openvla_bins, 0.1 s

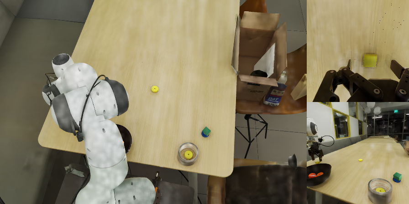R -368 6 1491, 0 52 85, -98 -15 9, 88. Camera 1297, 0 -52 -85

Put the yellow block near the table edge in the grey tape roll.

128 128 128 128 128 128 254
